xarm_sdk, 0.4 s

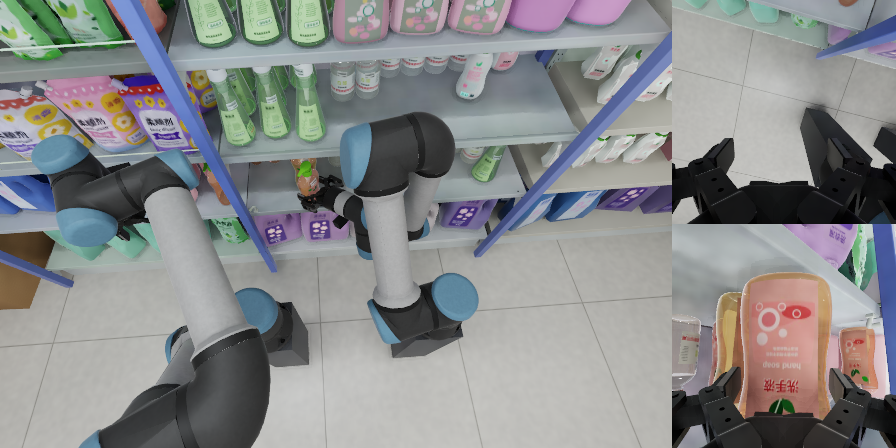R 415 105 103, 65 66 -38, -71 71 1, 79. L 189 490 301, -2 0 -100, 25 -97 -1, 85. Camera -199 38 1029, 45 -1 -89, -7 -100 -2
right.set_servo_cartesian([414.8, 104.6, 102.8, 178.1, 67.9, -136.7])
right.set_gripper_position(795)
left.set_servo_cartesian([188.9, 490.0, 301.3, -179.6, 1.3, 14.3])
left.set_gripper_position(850)

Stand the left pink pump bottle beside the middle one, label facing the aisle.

right.set_servo_cartesian([426.6, 195.4, 103.4, 178.5, 67.8, -159.3])
right.set_gripper_position(394)
left.set_servo_cartesian([189.1, 490.1, 301.4, -179.6, 1.2, 14.4])
